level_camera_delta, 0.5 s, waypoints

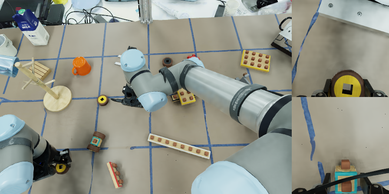R -64 775 341, 0 100 0, -98 0 18, 49. L -364 753 56, 8 97 -24, -94 0 -33, 52. Camera 802, -5 91 42, 100 5 0

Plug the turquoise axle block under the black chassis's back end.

R500507500500500500499 L500499500499499500460
